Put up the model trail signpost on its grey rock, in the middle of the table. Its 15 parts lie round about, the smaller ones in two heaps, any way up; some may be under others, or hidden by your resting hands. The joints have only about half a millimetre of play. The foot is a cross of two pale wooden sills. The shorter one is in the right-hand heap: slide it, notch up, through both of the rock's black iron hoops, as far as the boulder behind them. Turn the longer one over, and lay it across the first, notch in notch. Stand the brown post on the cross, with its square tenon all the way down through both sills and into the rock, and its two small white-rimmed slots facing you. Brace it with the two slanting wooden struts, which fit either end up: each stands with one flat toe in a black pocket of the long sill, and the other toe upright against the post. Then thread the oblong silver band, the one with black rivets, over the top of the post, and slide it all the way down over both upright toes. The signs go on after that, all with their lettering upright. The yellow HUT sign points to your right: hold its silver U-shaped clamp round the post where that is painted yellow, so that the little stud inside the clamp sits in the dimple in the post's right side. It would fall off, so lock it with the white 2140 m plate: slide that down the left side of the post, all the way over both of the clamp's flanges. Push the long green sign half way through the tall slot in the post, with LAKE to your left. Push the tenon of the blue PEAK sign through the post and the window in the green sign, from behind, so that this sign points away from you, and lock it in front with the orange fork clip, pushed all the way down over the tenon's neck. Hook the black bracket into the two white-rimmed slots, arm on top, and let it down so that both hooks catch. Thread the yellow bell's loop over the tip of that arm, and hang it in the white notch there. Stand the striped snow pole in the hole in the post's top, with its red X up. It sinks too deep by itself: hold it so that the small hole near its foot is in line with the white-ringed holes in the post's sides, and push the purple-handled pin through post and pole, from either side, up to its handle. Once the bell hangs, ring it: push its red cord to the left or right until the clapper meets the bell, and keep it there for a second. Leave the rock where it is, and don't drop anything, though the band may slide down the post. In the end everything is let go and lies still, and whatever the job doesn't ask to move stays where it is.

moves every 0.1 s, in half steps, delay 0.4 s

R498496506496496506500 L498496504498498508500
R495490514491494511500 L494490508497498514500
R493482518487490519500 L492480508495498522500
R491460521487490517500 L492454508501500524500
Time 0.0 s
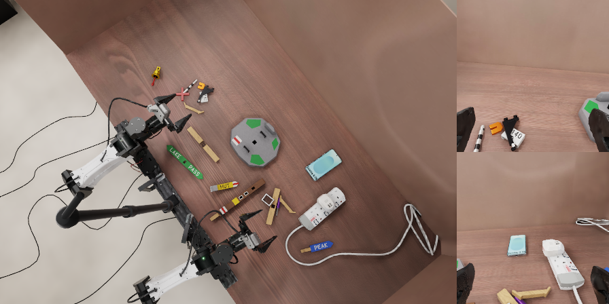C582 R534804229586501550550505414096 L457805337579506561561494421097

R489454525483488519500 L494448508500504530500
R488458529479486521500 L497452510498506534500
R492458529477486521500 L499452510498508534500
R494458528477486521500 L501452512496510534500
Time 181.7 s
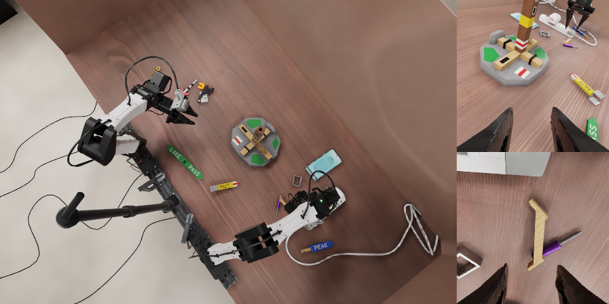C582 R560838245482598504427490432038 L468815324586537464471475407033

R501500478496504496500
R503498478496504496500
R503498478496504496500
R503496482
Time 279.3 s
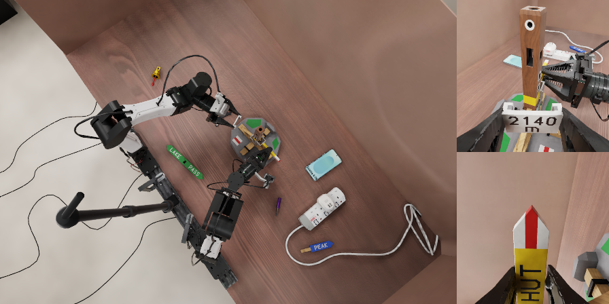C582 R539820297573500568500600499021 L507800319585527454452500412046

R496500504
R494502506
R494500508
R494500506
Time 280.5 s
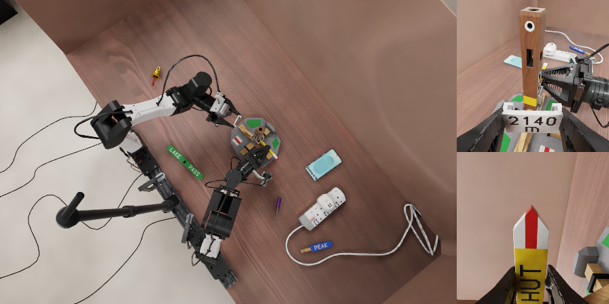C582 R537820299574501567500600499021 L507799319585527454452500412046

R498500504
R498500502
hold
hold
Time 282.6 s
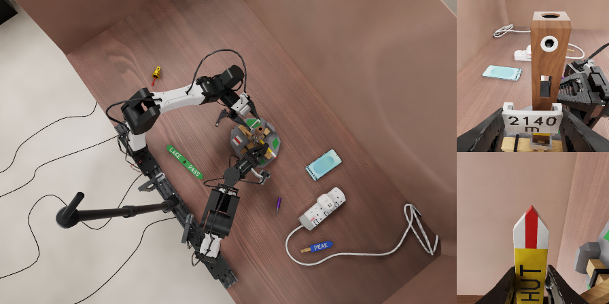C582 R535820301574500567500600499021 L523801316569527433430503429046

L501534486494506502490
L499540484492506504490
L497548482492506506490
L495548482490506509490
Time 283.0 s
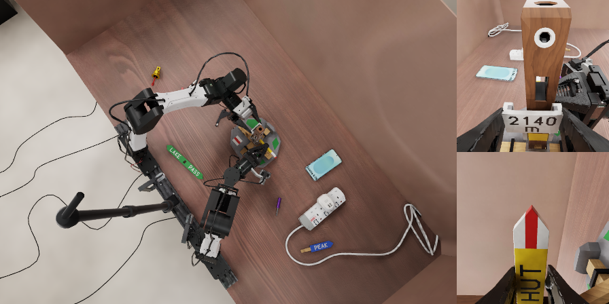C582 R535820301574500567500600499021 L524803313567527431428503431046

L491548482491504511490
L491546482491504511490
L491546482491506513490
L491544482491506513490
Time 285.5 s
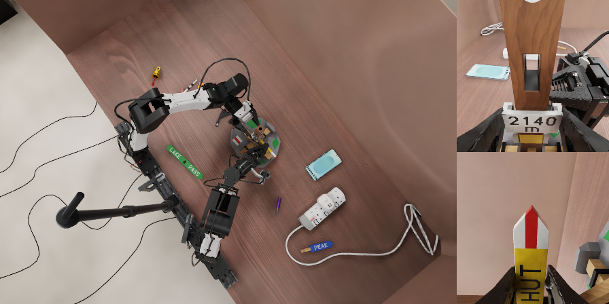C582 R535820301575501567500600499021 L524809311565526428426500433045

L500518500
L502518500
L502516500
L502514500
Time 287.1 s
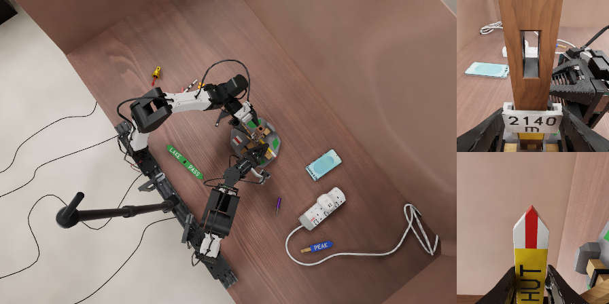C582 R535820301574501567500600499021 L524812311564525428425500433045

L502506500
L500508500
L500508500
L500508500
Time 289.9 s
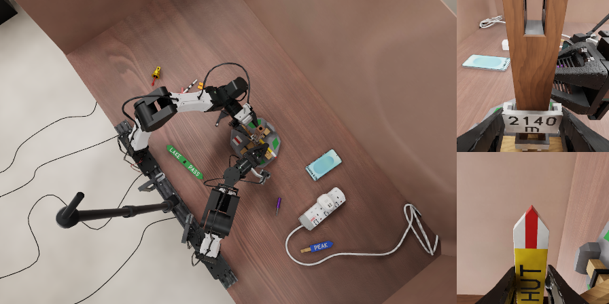C582 R535820301574501567500600499021 L525818311565526428426499433045

hold
R498500498500498500526 L500500502502500500525
R500500498500498500526 L500500502502500500525
R500500498500500500516 L500500502502500500516
R504500494
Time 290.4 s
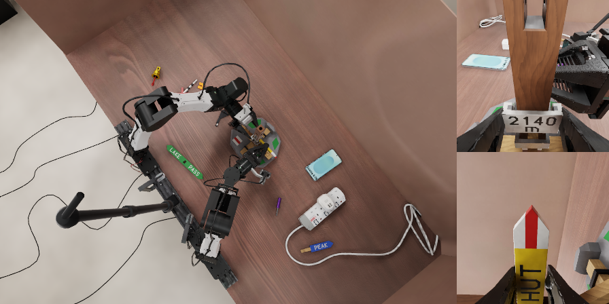C582 R535820301574501567500600499021 L525819311565526428426499433045

R504500494
R504500494 L500496502
R504500494 L502496502
R502500496 L502494502
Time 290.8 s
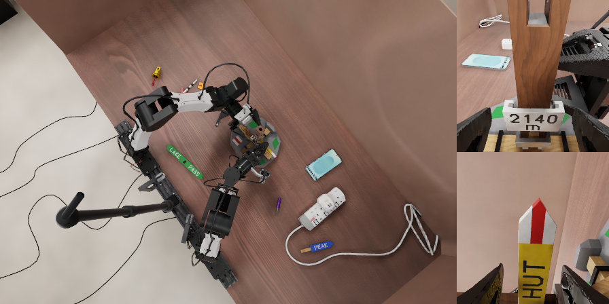C582 R535820301573501568500600499046 L525819311564526428426500433069

R502500496 L502494502
R502500496 L502494502
R502500496 L502494502
L502494502
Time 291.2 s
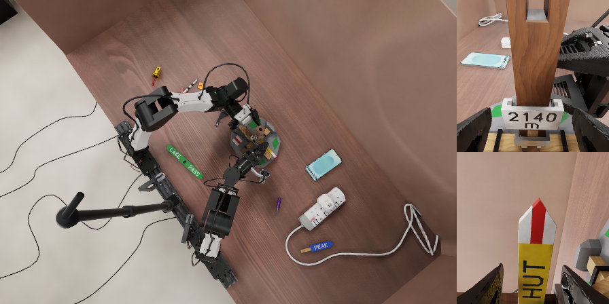C582 R535820301573501568500600499046 L524820311564527428426499433069

L502494502
L502494502
L502494502
L502494502
L502494502
L502494500
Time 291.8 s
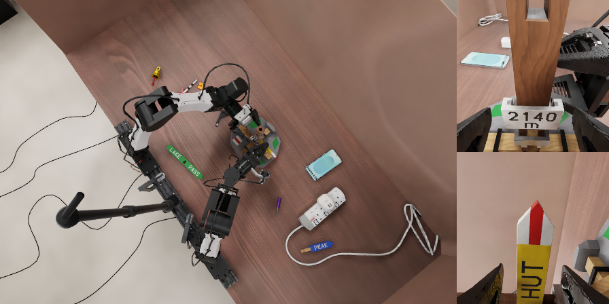C582 R535820301573501568500600499046 L524820311564527428426499433069

L500496500
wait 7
R493496488 L501472516504498492500
R487492477 L502448532507496488500
R480492473 L492450535507498490500
R473490477 L482460537505498490500
R461496476 L468476536504502492500
R454498469 L458484534502504496500
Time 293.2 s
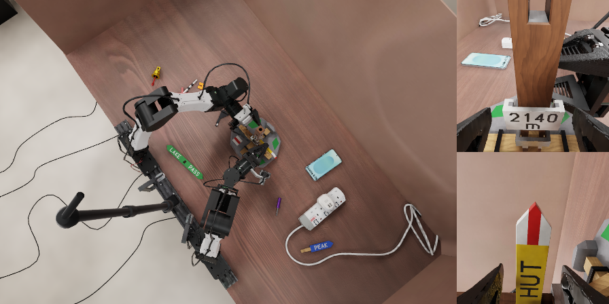C582 R535821300574501568500600498046 L525819311565527429426499433069

R474498457492498496500 L461486526508502500500
R495498448486498493500 L471484514514500501500
R513496443477492485500 L465496486519502511500
R523492441473488479500 L456512466523504523500
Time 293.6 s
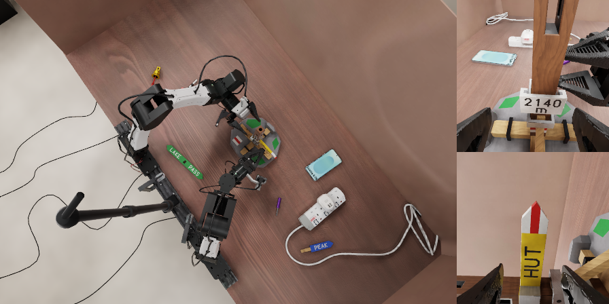C582 R530821295573501568500600499046 L521816317566529431428497431069

R518492459477486481500 L466514470521504517500
R524488469479486477500 L466512466525506515485
R534484468479486475500 L454514463523504519485
R546478461478488473500 L446514457525504523492
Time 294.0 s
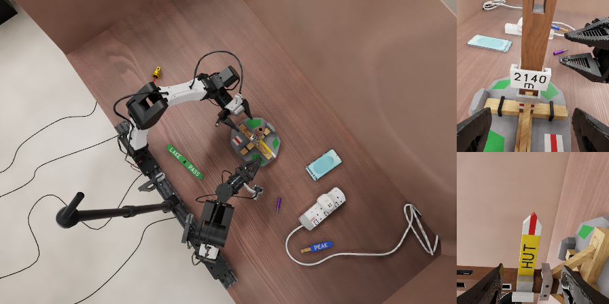C582 R529820285573504568503599490046 L514817319563537432429491430069

R538472470478484469500 L435516454527506523500
R529474478476478465500 L425520452530506526500
R517484489476478471500 L432522458525506523500
R510476505478474469500 L430526460527506525500
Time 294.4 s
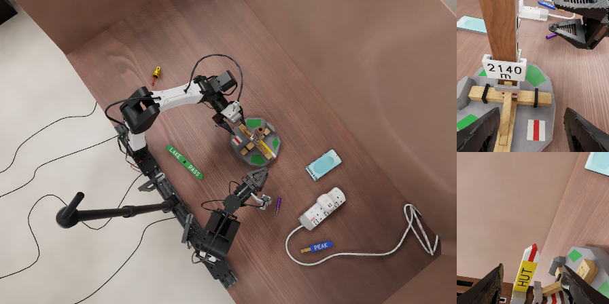C582 R536818275573503568514597481046 L508817314557550435429492430055

R509466520480472465500 L422532460528506529500
R509464524484474467500 L428532464524506527500
R505464526484474467500 L428538466524504529500
R503470520482472465500 L424546464524502533500
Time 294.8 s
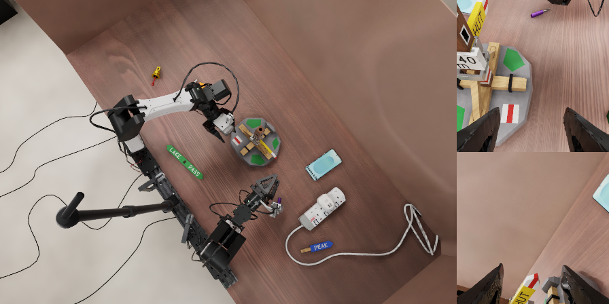C582 R544813269570499571529592473046 L499816307549565442427493432055

R503474514484478471500 L432544470518500531500
R501474512484476469500 L430544474520498533500
R501472510482474465500 L422548474524496537500
R503474510486478469500 L433542478520496531500
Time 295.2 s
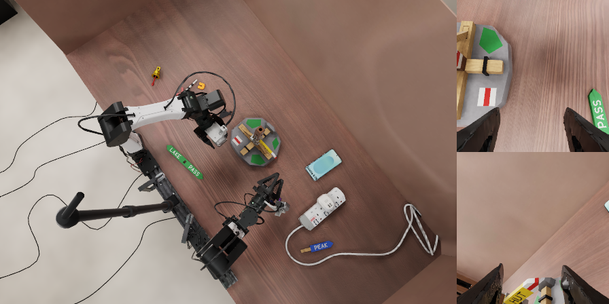C582 R546810270563497578544584468046 L488819301538577449425493434055

R498472508486476467500 L429540486524494531500
R498472504484474463500 L417544489528494534500
R500474502488478469500 L429538490522496529500
R496472502488476467500 L428538498528494527500
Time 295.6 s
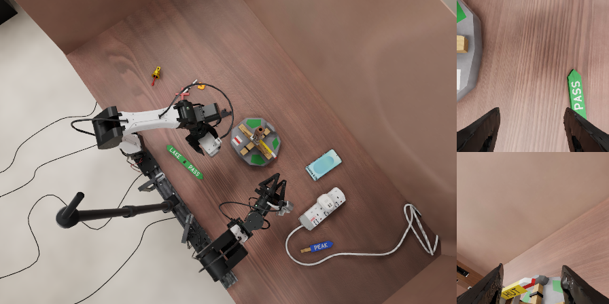C582 R547808270555496584558574465046 L479823296525587457425490435055

R496474498486476463500 L416540503534494528500
R498474498490480468500 L426534502527494525500
R494472494488478465500 L428536510529490520500
R494474492488476463500 L424540510531488518500
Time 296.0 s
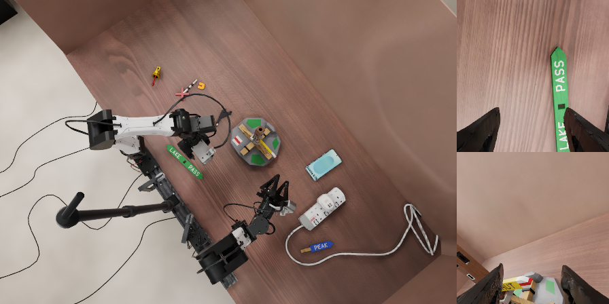C582 R547806269546495588571562466046 L469827294514594468426488433055

R498472494490480468500 L434536508525490517500
R493474490490478465500 L443536511525488513500
R493474486490476463500 L449542513523488509500
R495476488492480468500 L453538511519490509500
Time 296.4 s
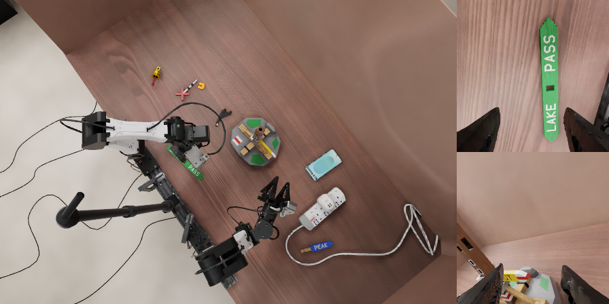C582 R547804266538495592581549469046 L460830293506598481428491432055

R491478490492480472500 L467536512514490505500
R491482490493482476500 L475536511512492503500
R495482490495486476500 L474538509512494505500
R498482492495486478500 L474534507510496505500
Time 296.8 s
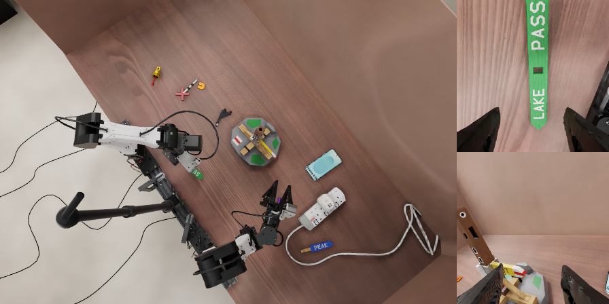C582 R547802264530494595590534474046 L451834293502600492430496429055

R500484496497490484500 L480528505508496506500
R500482494497490484500 L482522505506496506500
R499482490497490482500 L486516505504496504500
R504482492497492484500 L484516505504498504500
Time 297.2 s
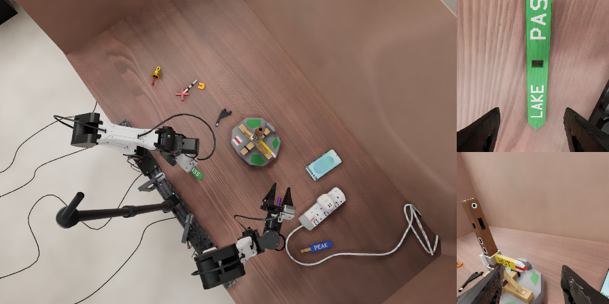C582 R545801262523495597595523479046 L449838294502600497432499427055

R501484490497490484500 L484516505504498504500
R499486490495488484500 L486516503504498504500
R502486492497490488500 L490512503
R502484496499492490500 L494506502
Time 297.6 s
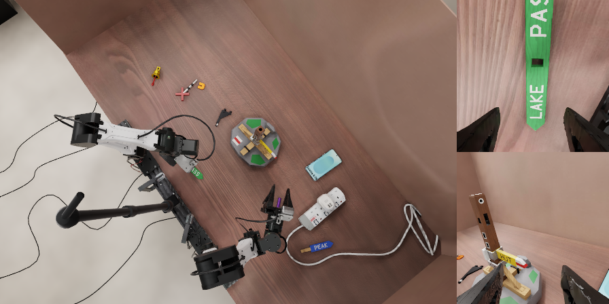C582 R545800260519495598597516482046 L448839294502600498432500426055

R504486498500496494500 L496504502
R506486500500496494500
R506486500
R508488500
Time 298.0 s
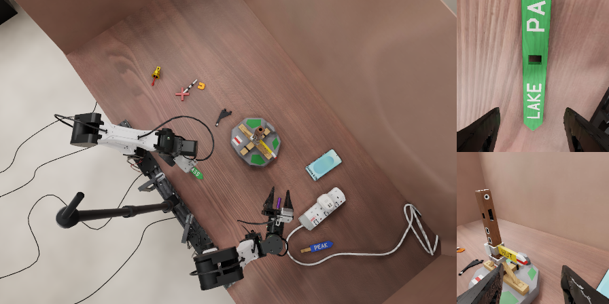C582 R544799259515496599598511485046 L447840295500600499433500426055

R506492500
R504496500
hold
hold
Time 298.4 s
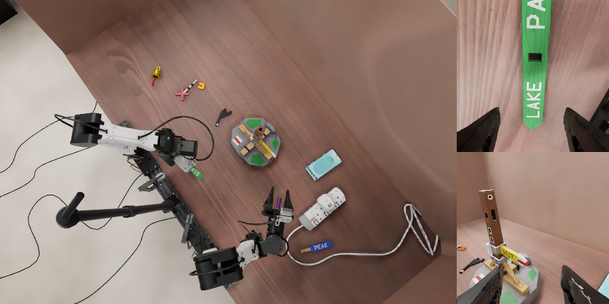C582 R544798259514496599599509487046 L446841295500600500433500426055

hold
hold
L498518498500500504500
L496532498500500508500
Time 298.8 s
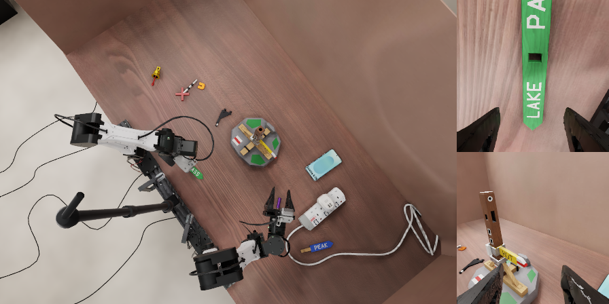C582 R545798259513496599599508488046 L446841295500600500433500426055

L490534499501500510500
L490532499502500508500
L496528498
L496520500
L498516502500500500500
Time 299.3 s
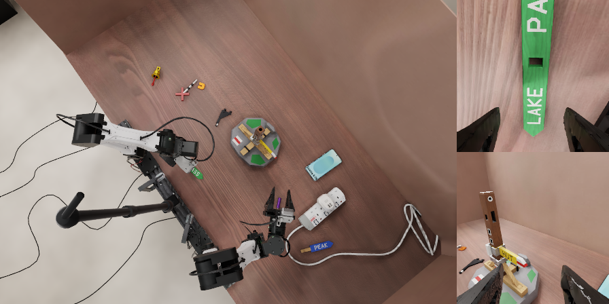C582 R545798259513496599599508488046 L447844295499600500433500426055

L504516500500500496500
L500518500
L498518502
L496514502
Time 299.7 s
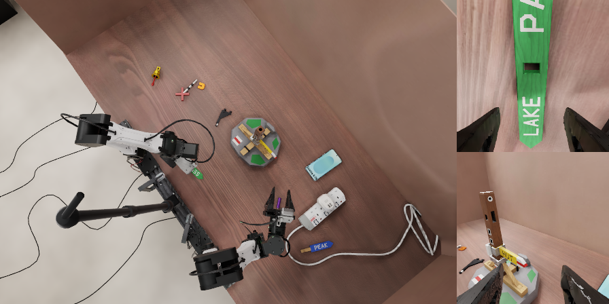C582 R545798259513496599599508488046 L446848294498600500432499426055

L496514502
L496514502
L496510502
L494506502
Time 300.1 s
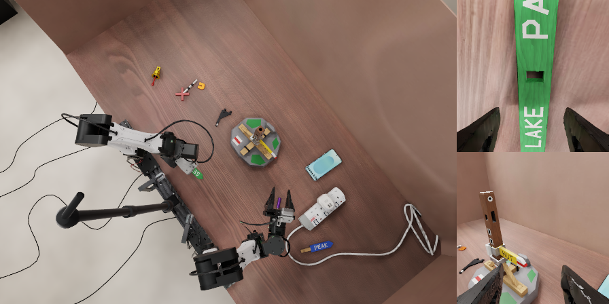C582 R545798259513496599599508488046 L447850294501600500432501426055

L496504502
L496504502
L496504502
L498504502
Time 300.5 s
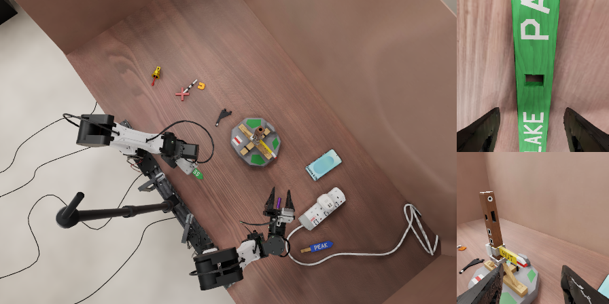C582 R545798259513496599599508488046 L447851294501600500432501426055

hold
hold
hold
hold
L500500500500500500460
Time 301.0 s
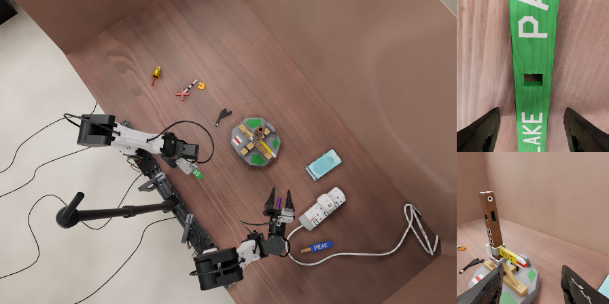C582 R545798259513496599599508488046 L447852294500600500432500426055

L500500500500500500460
L500500500500500500481
L500500500500500500490
L500500500500500500490
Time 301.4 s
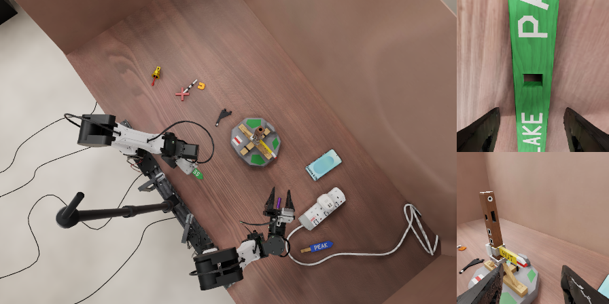C582 R545798259513496599599508488046 L447852294500600500432500426044

L500500500500500500490
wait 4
L518478499500500492490
L536458498499500484490
L536444502499498484490
L536432506499498484490
L549440513503502478490
L565448520504506468490
